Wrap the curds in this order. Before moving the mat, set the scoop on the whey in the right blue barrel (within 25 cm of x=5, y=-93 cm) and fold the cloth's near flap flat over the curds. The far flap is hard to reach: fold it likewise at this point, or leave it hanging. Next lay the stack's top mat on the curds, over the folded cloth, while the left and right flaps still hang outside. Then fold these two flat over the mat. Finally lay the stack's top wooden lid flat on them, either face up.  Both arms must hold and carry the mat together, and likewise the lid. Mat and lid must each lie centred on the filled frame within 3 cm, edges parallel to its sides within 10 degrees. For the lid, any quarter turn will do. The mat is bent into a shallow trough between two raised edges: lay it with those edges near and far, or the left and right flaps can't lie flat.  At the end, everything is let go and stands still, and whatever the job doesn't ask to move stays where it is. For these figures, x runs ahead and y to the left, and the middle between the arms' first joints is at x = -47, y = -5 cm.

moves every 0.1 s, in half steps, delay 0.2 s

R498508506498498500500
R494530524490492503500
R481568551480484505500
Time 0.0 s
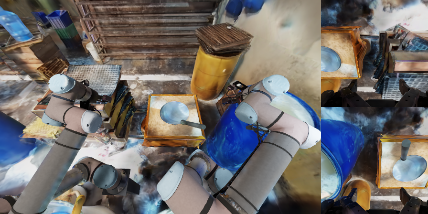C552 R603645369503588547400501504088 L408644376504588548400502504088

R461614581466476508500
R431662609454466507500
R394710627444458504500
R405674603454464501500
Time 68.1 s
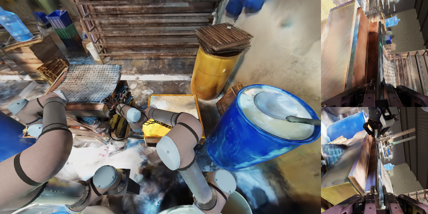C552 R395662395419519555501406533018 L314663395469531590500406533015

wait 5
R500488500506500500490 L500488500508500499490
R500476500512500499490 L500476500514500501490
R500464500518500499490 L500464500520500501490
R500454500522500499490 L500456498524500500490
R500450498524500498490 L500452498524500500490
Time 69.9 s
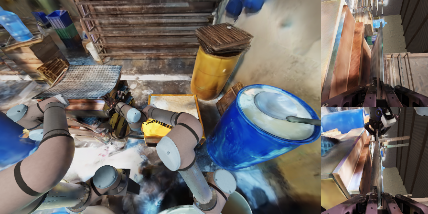C552 R396651395419507558500401512008 L315651395469510594500401511008

R538474501512498501493 L540480495510498499492
R544478501508498501493 L546484495508498499492
R546480501508496501493 L548486495506498500492
R548482503506496500493 L550488495506498500492
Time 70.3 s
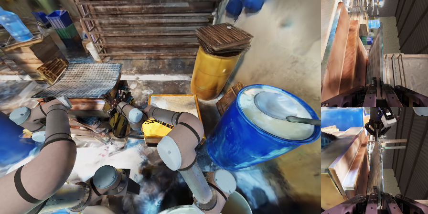C552 R398648395418503558500400505008 L318648395468504595500400504008

R548482503506496500493 L550488495506498500492
R544484501506496500493 L546488495506498500492
R544484499 L546490497
R546486497 L546490497
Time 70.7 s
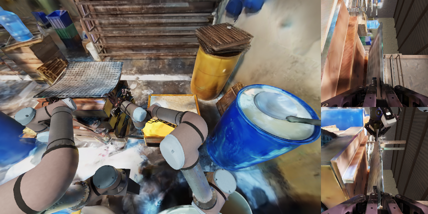C552 R404647395418502557500400503008 L323646394467502594500400502008

R548486497 L548492499
R550488495 L550492499
R550488495502502502493 L550492499
R550488493 L550492499
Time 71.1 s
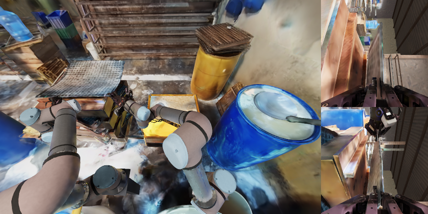C552 R409646395417501556499400501008 L329645393466501594500400501008

R550488493 L550492499
R548488493 L548494499
R548488491 L548494499500504500492
R547488489500502502493 L548494501
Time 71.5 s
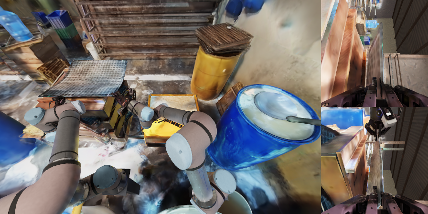C552 R415645395418501557500400501008 L335644393466500594500400501008

R547488487500504502493 L548494501498506500492
R549488487 L550492503498506500492
R549486485500506502493 L550492503498506500492
R549486485 L550492503500506500492
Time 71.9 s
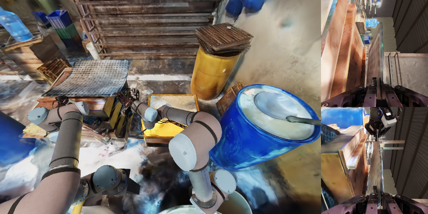C552 R421644394418501557500400502008 L340643393468501595500400501008

R549486485500506500493 L550492503500506500492
R547488487 L548494501
R547488485500506500493 L548494503500506500492
R547490485500506502493 L548494503500508500492
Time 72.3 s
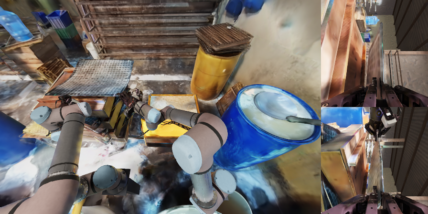C552 R426643392419501559500400502008 L346642394470501595501400502008

R547490483500508502493 L548494505498508500492
R547490483500508502493 L548494505498508500492
R547488481500508502493 L550494505498508500492
R547488481500508502493 L550494505498508500492
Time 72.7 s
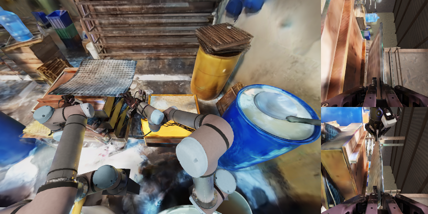C552 R432643391421501561500400502008 L351642394472502596501400502008

R549488481500508502493 L550494505500508500492
R547490481500508502493 L548494505500508500492
R547490481500508502493 L548494505500510500492
R545490479500508502493 L548494505500510502492
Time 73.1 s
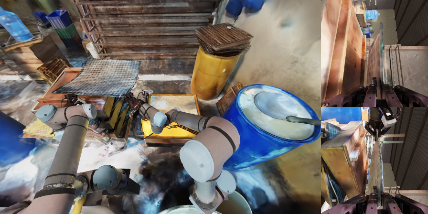C552 R437642388423501564501400503008 L357641395475502597501400503008

R545490479500508502493 L550494505500510502492
R547490479502508502493 L550492505500510502492
R547490479502510502493 L550492505502510502492
R547490477502510502493 L553492507502510500492
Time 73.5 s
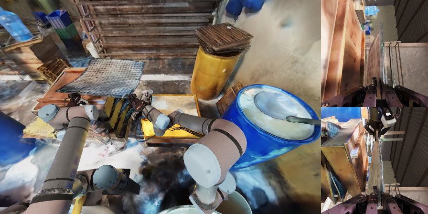C552 R443641386425501566502400503008 L363640395479502598502400503008

R547490477502510502493 L553492507502510500492
R545490479502510502493 L548494505500510500492
R543492479502508502493 L548494505500510500492
R543492479502508502493 L549494507502510500492
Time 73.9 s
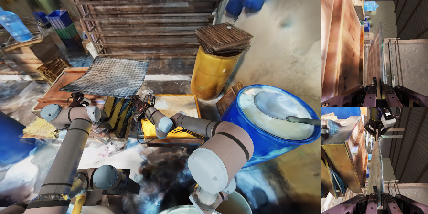C552 R448641384428501569502400503008 L368639396482502598502400502008

R545494479502508502493 L551496507502510500492
R545494479502510502493 L553496507502510500492
R545494479504510500493 L553496507502510500492
R545492479504510500493 L553496507502510500492
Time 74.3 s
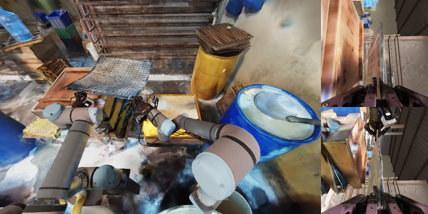C552 R453640381431500572503400503008 L374638396486501599503400502008

R545494479504510500493 L553496507502510502492
R543494479504510500493 L551496507502510502492
R543494479502508502493 L551496507502510500492
R543494481502508502493 L551498507502510500492
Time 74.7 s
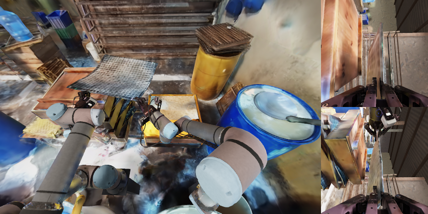C552 R459640379434499575503400501008 L380638397490501600503400501008

R543494481502508502493 L551498507502510500492
R545494483504508500493 L553498507502510500492
R545494483504508500493 L553498507502510500492
R545494483504508500493 L553498507504510500492
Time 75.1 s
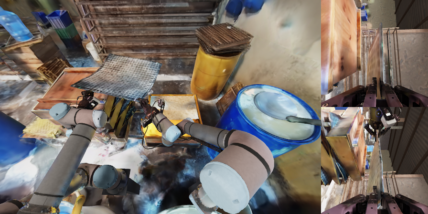C552 R464640377436499577503400501008 L386637398494500600504400500008

R545494483504508500493 L553498507504508500492
R543496483504508500493 L551498507504508498492
R543496485502508500493 L550500505502508498492
R543496485502506500493 L550500505502508498492
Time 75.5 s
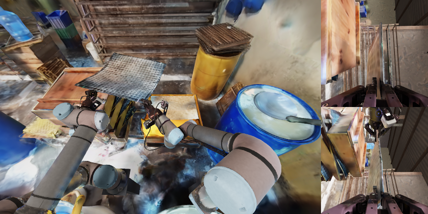C552 R469640375439498579503400500008 L392637399498499600504400499008

R545496487502506500493 L550502503500506498492
R545496487 L552502503500506498492
R547494487500506500493 L552502503
R547494487 L552502503500506498492
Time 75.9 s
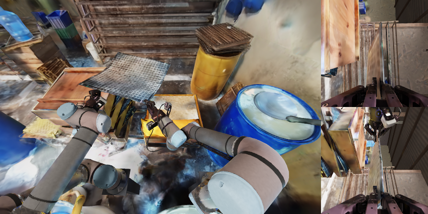C552 R474640373441498581503400499008 L398637399500498600503400498008

R545494487500506500493 L552504503
R543496489 L548504501500506498492
R543498489 L548506501
R544498491500504500493 L548506501498504498492
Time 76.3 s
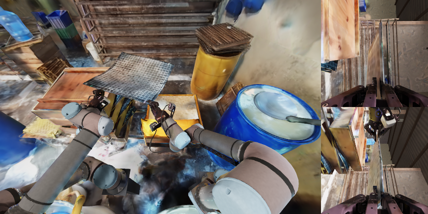C552 R480639372443498582502400499008 L404637400503499600503400499008

R546498493498502498493 L550508501
R546498495 L550508503496504498492
R548498495496502498493 L550510503
R548498495 L550510503
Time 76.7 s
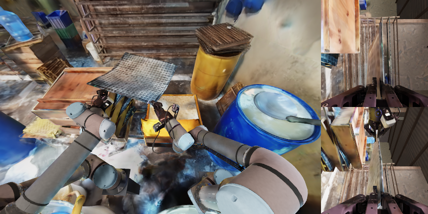C552 R485639371445499583502400500008 L409638400504499600502400499008

R548498495 L550508503496502498492
R544500495498502500493 L548508501
R544500497496502498493 L546512501496502498492
R546500499 L546512501494500496492
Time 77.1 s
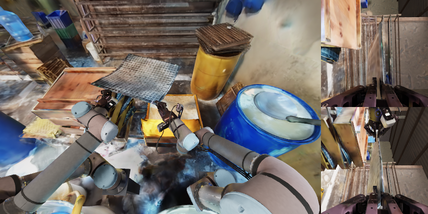C552 R491639371445501584501400502008 L415639400505501600502400501008

R546502501494500498493 L548514501494500496492
R548502505 L548516501494500496492
R550504505494498498493 L548516501494498496492
R551504507494498498493 L548516501494498496492
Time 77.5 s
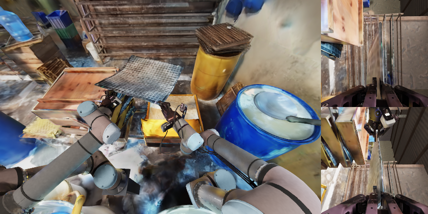C552 R496640370446502584501400504008 L421640400505503600502400503008

R551504507494498498493 L550518501494498496492
R546502505494498498493 L546516501494498498492
R545504507494496498493 L544518499494498498492
R545508509494496498493 L542522497492496499492
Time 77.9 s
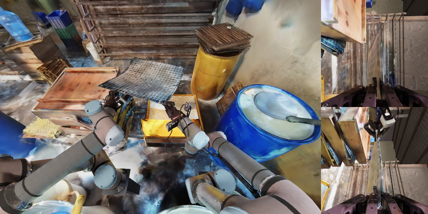C552 R502640371445505583500400506008 L426642400505506600501400506008

R545510511492494499493 L540524497492494497492
R545510511492494497493 L540526495490494497492
R545510513492494497493 L540528495490494497492
R545512513492494497493 L540528495490494497492
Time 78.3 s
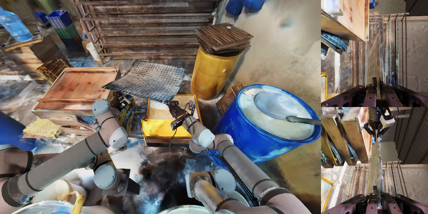C552 R507641372444508582500400510008 L431645400503509600500400509008

R545512513492494499493 L540528495492492497492
R543512513492494499493 L538526496492494497492
R541514513492494499493 L536528496492494497492
R539516513492494499493 L534530496492494497492
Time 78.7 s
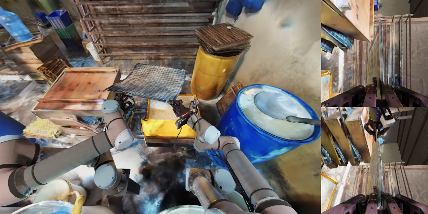C552 R512643374442512580498401514008 L436648400501513599499401513008

R537520514492494499493 L534534496492494497492
R537522514492494499493 L534536496492492497492
R537522516492494499493 L534536496492492497492
R537522516492492497493 L534536496492492497492
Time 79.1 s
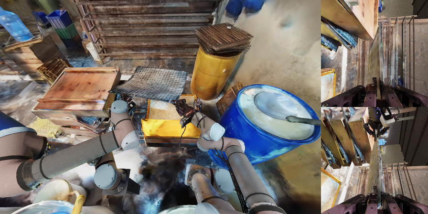C552 R517645376440516578497402517008 L440652399498517599497401517008

R537522516492492497493 L534536496492492499492
R535522514492492497493 L532534496492494499492
R533524512492494499493 L530536496492494499492
R531526510494494498493 L528538494492494499492
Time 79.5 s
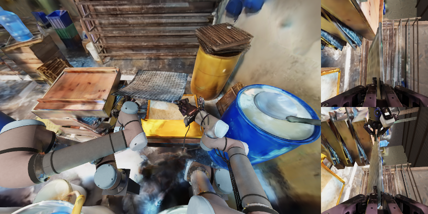C552 R522648378438519576496402521008 L444657399495521598496402521008

R529528510494494498493 L528540494492494497492
R529530508494494498493 L526540494492494499492
R529530508494496498493 L526540494494494498492
R529530508494496498493 L526540494494494498492
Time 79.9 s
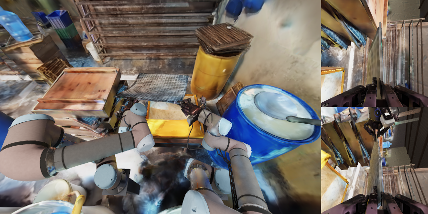C552 R525652379436522573494403525008 L448661398493524597495403524008

R529530508494496498493 L526542494494494498492
R527530508494496498493 L524540494494496498492
R526532506494496498493 L524540494494496498492
R526534506494496500493 L524542492494496498492
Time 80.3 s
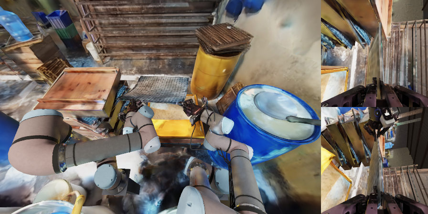C552 R529655380435525571493404527008 L451666397491527596494404527008

R526536506496496500493 L524542492496496498492
R524538504496496500493 L524544492496496498492
R524538504 L522544493496496498492
R524538504496496500493 L522544493496496498492
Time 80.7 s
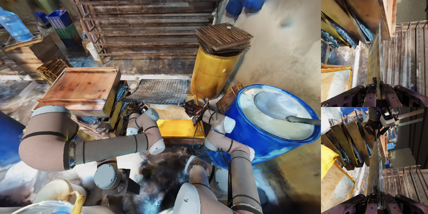C552 R532660381434527570493405530008 L454671397490530595493405529008

R524538504496496500493 L522544493496496500492
R524536504496496498493 L522542495496496500492
R524538502 L522542493
R524538502496496500493 L522542493496496500492
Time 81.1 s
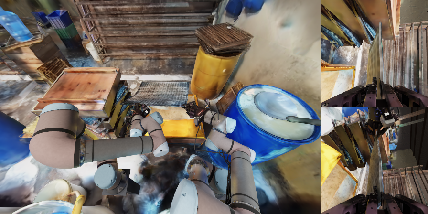C552 R535664382433528568492405532008 L457676396489532594492405531008

R524538502 L522542493
R524540502 L522542493
R524540502498496500493 L522542493498496500492
R524542502 L522542493
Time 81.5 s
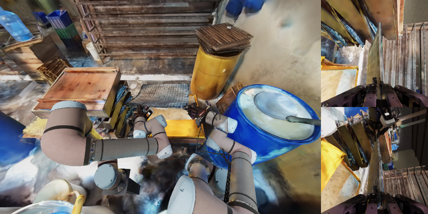C552 R538669382432530567491406533008 L459681395488534593492406533008

R524542502498496500493 L522542493498496500492
R524540502 L522540493
R524540500498496502493 L522538493498496502492
R524540500 L522538493
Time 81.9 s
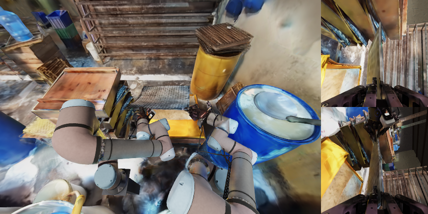C552 R541674383431531565491406534008 L462686394486535593491406534008

R524540500 L522538493
R526540502500496502493 L521538491500496502492
R526540502 L523538490
R526540502 L523538490500496502492
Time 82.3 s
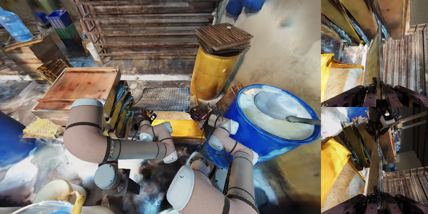C552 R544679383430531564491407535008 L465691393485536592491407535008

R526540502500496502493 L523536490
R526536502 L522534493
R526536502 L524532492500496502492
R528536502502496502493 L524532492
